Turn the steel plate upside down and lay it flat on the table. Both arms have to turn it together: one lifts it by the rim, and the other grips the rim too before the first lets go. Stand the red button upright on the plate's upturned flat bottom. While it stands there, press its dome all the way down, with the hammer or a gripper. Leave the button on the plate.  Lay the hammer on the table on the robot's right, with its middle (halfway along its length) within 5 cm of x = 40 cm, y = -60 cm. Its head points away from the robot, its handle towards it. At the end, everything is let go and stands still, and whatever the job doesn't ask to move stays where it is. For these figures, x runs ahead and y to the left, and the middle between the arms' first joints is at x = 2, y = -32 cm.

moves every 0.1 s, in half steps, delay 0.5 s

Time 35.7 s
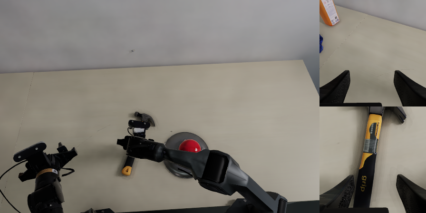C561 R480726332491593536599513492064 L412677311464559572590500545067

R497490502
hold
hold
hold
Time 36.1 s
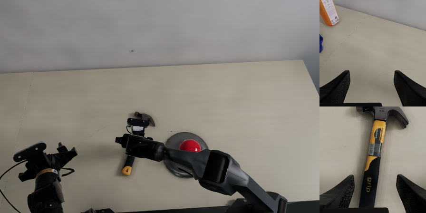C561 R478723333489591539598515492064 L412677311464559572590500545067

hold
hold
R498514508500506500500
R496528517500512500500
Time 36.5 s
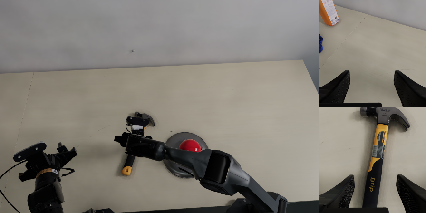C561 R478721334487591540598517493064 L412677311464559572590500545067

R495544522500514500493
R501556523499512498493
R505556523498510497500
R504548521499506498500
R502536518
R500532514499504498493
R497528514500502500493
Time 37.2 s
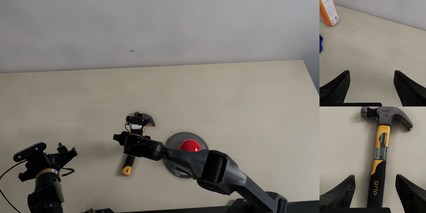C561 R476724335488590541598518488060 L412677311464559572590500545067

R499530513
R501530513
R500530514
R499526513
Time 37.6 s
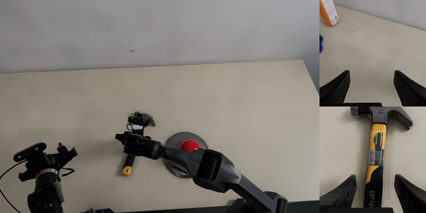C561 R477729338491591541597516484057 L412677311464559572590500545067

R498520508
R498516508
R497514507
R499512506
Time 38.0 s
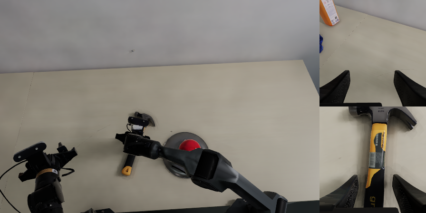C561 R477732339492591541597516484052 L412677311464559572590500545067

R499514506
R500512504
R502508503
hold
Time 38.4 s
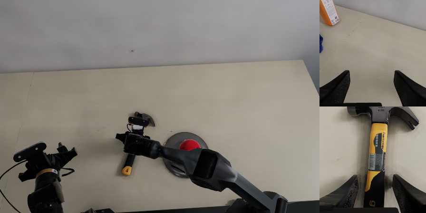C561 R477733339492591541597516484052 L412677311464559572590500545067

hold
hold
hold
hold
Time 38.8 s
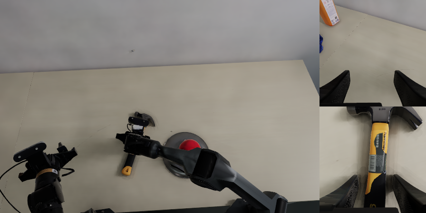C561 R477735340492591541597516484052 L412677311464559572590500545067

R500502500500500500460
R500502500500500500460
R502502499500500500471
R499500498500498500481
R499500498500498500481
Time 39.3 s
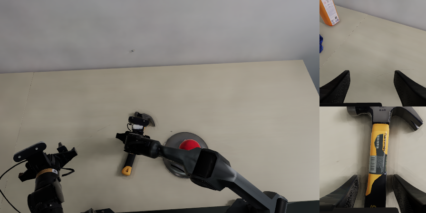C561 R477735340491591541597516484052 L412677311464559572590500545067

R499502498500498500481
R501482490
R503464482
R520426483496496498490
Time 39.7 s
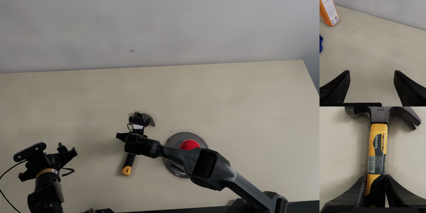C561 R477735340492591541597517483028 L412677311464559572590500545067

R536388486494494499490
R566380525488488503490
R590386563487484509490
R616404592486482511490
R627418599488482515490
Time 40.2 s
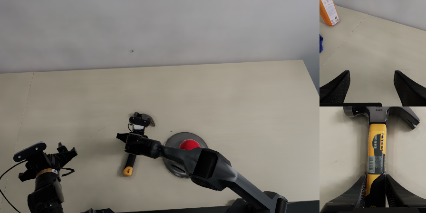C561 R478734340492591540597516483028 L412677311464559572590500545067

R627428587493478519490
R622430576498478523490
R624438568506478525490
R626444564512480526490
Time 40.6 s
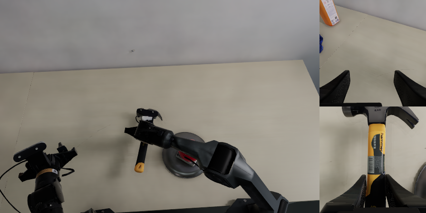C561 R490722343492595531599512490027 L412677311464559572590500545067

R632454558518482524490
R634462554522486524490
R638474545528490518490
R639482539533494515490
